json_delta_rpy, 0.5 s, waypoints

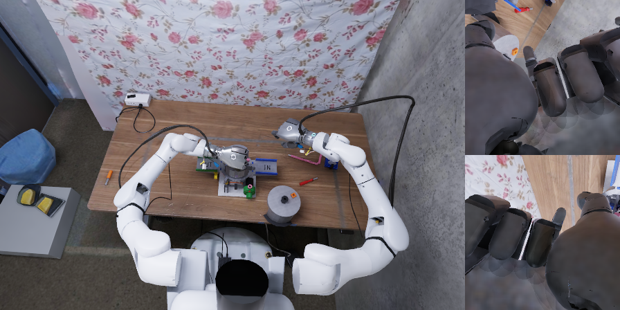R 567 -174 300, 40 -6 -92, -71 -65 -27, 22, tips -57 -147 228, -55 -177 229, -21 -142 134, -1 -145 130, 17 -145 120. L 472 -39 215, 43 -49 -76, -11 -86 50, 43, tips -81 141 217, -79 195 217, -35 150 115, -15 151 116, 7 157 113. Camera -93 26 1264, 51 0 -86, 5 -100 2

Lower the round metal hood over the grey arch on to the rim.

{"right": {"rotation": {"roll": 0.0, "pitch": 0.0, "yaw": 0.1}, "grip": 0.26, "thumb": {"thumb_x": 0.5, "thumb_y": -0.8, "thumb_z": -0.3}, "middle": {"middle_x": 0.0, "middle_y": 0.0, "middle_z": 0.1}, "ring": {"ring_x": 0.0, "ring_y": -0.1, "ring_z": -0.1}}, "left": {"position": {"x": -17.5, "y": -56.8, "z": -2.4}, "rotation": {"roll": 12.8, "pitch": -21.1, "yaw": -26.3}, "grip": 0.48, "thumb": {"thumb_x": 0.2, "thumb_y": 0.4, "thumb_z": 0.0}, "index": {"index_x": 0.3, "index_y": -0.7, "index_z": 0.0}}}
